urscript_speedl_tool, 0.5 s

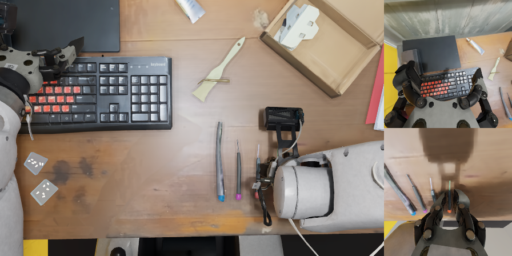R 170 844 -64, 0 99 10, 100 0 -2, 16. L -245 651 162, 15 61 78, 99 -3 -17, 121. Camera 858, -1 100 1, 100 1 0

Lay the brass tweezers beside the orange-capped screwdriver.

speedl(in_tool([0.009, -0.002, -0.057, 0.00, -0.01, -0.02]), a=5) # right
rq_move(222) # right
speedl(in_tool([0.000, 0.000, 0.000, 0.00, 0.00, 0.00]), a=5) # left
rq_move(0) # left
